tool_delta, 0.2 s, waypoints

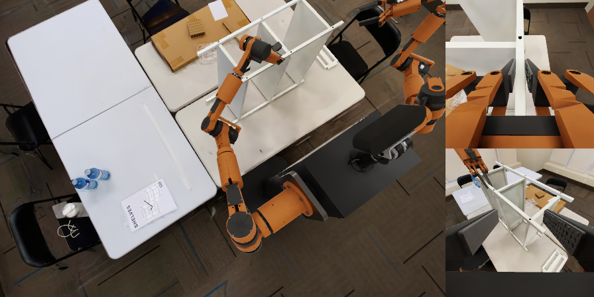R 580 768 773, -81 57 14, 17 0 98, 70. L 261 874 651, 57 74 36, 54 -1 -84, 15. Camera 1400, 0 97 25, 100 0 0

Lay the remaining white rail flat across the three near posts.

R500500500500500500502 L500500500500500500485
